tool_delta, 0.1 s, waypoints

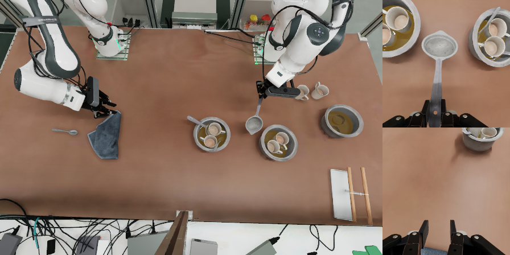R -362 821 374, 55 83 9, 18 -2 -98, 36. L 330 781 424, -11 99 -6, -99 -11 4, 20. Camera 1037, 0 95 32, 100 0 0

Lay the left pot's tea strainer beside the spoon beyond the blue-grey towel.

R579517541500502500508 L513589511489505532480
